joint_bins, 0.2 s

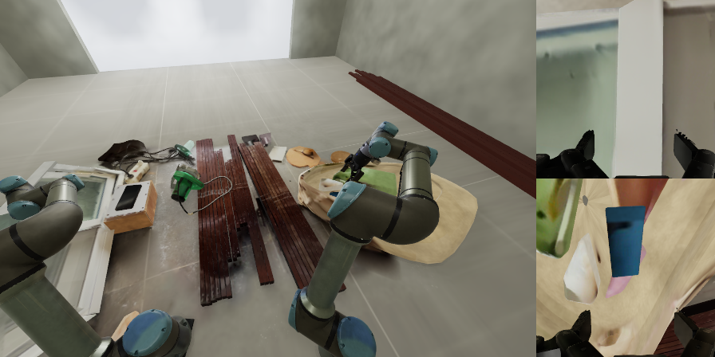R joints 62 -61 67 -86 -73 -122, 672 -429 235, -1 34 -94, -100 -5 0, 84. L joints 137 -48 66 -109 -90 -58, 414 962 92, 0 0 -100, -96 -29 0, 80. Camera -87 -52 979, 70 2 -71, 4 -100 0

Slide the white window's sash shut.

128 128 128 128 128 128 244 128 122 122 140 128 128 233
